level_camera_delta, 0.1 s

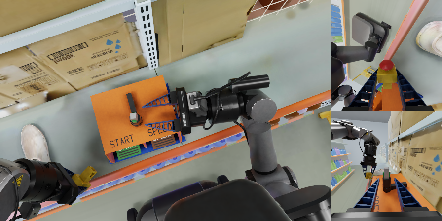R -45 676 115, -99 0 -14, -14 0 99, 43. L -246 779 -61, 26 96 -14, -69 29 66, 44. Camera 846, 0 98 19, 100 0 0

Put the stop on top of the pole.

R500500500500500500501 L526477500485469489456
